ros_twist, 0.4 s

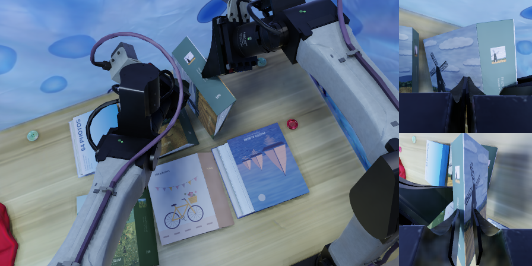R 444 -137 190, 45 57 -68, 13 -80 -59, 17. L 453 -79 159, 72 -48 -51, 2 -71 70, 0. Camera 149 -2 762, 30 -11 -95, -38 -93 -1

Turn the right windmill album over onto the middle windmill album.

right_twist: {linear: {x: 0.007, y: 0.175, z: 0.003}, angular: {x: -0.45, y: -0.04, z: -0.17}}
right_gripper: {position: 0.000}
left_twist: {linear: {x: 0.015, y: 0.152, z: -0.012}, angular: {x: -0.42, y: -0.08, z: -0.13}}
left_gripper: {position: 0.000}
